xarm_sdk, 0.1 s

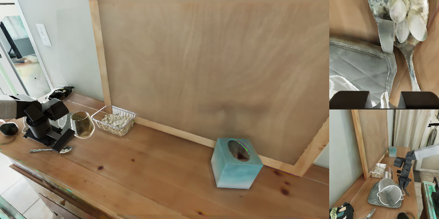R 276 100 40, 14 46 -88, -96 -15 -24, 8. Camera 71 -577 531, 75 35 -56, 45 -89 4
arm.set_servo_cartesian([275.5, 100.1, 40.0, -164.8, 24.8, -74.5])
arm.set_gripper_position(97)

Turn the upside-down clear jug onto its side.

arm.set_servo_cartesian([281.8, 99.3, 44.7, -163.0, 24.6, -73.8])
arm.set_gripper_position(0)
